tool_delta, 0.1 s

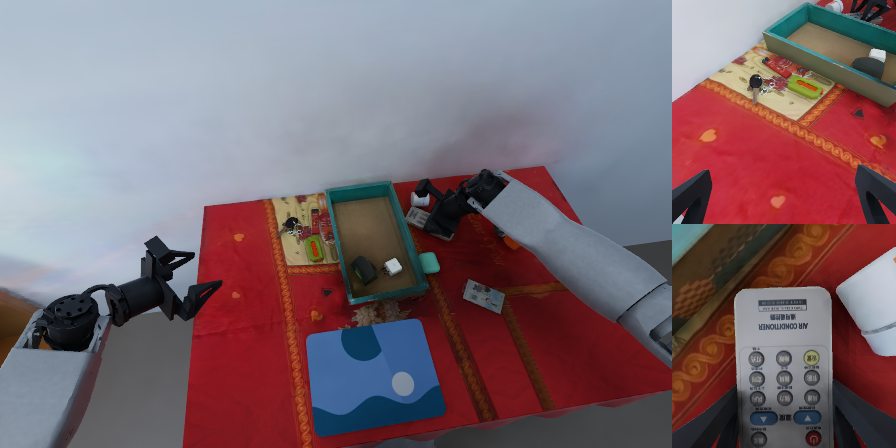R 250 754 495, -35 91 21, 52 0 86, 53. L -263 587 275, 60 50 63, 73 -1 -68, 89. Base. Head -8 56. Camera 775, -1 84 54, 100 1 0

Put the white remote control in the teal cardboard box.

R499497478500499500486 L500500500 B500500500
